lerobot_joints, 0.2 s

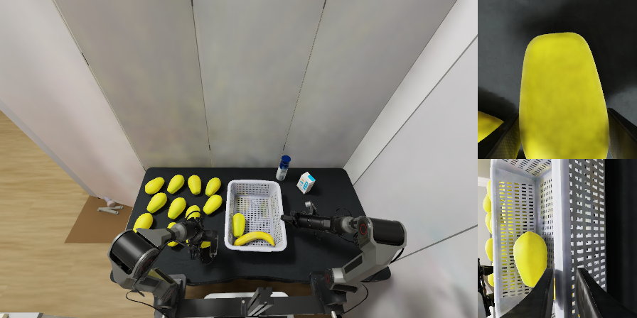R joints -8 95 -22 95 53 -79, 260 -166 104, 38 76 -52, -3 -55 -83, 14. L joints -34 87 -26 18 30 43, 185 224 47, 15 8 -99, -99 4 -15, 64. Camera -125 70 977, 64 -3 -76, -2 -100 3
{"right_j1.pos": -8.4, "right_j2.pos": 94.8, "right_j3.pos": -21.5, "right_j4.pos": 95.1, "right_j5.pos": 53.1, "right_j6.pos": -79.3, "right_grip.pos": 14, "left_j1.pos": -34.2, "left_j2.pos": 86.5, "left_j3.pos": -25.9, "left_j4.pos": 18.4, "left_j5.pos": 30.0, "left_j6.pos": 42.8, "left_grip.pos": 64}

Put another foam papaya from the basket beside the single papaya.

{"right_j1.pos": -8.5, "right_j2.pos": 94.7, "right_j3.pos": -21.5, "right_j4.pos": 95.0, "right_j5.pos": 52.6, "right_j6.pos": -78.8, "right_grip.pos": 5, "left_j1.pos": -34.3, "left_j2.pos": 86.9, "left_j3.pos": -25.7, "left_j4.pos": 18.8, "left_j5.pos": 29.5, "left_j6.pos": 42.4, "left_grip.pos": 45}
